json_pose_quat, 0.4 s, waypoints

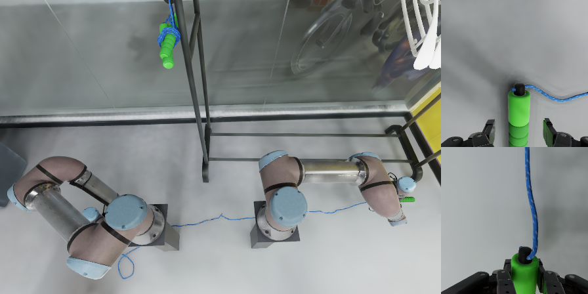R 194 -1094 104, 0 -34 -94, 100 0 0, 32. L 44 684 58, -19 24 -95, -77 -64 -1, 61. Camera -196 -41 1506, 50 -1 -87, -3 -100 -1
{"right": {"position": [0.194, -1.094, 0.104], "rotation": [0.122, 0.696, 0.696, -0.125], "gripper": 0.032}, "left": {"position": [0.044, 0.684, 0.058], "rotation": [0.068, -0.895, 0.418, 0.140], "gripper": 0.061}}

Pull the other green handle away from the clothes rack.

{"right": {"gripper": 0.000}, "left": {"position": [0.045, 0.682, 0.021], "rotation": [0.067, -0.895, 0.419, 0.140], "gripper": 0.062}}
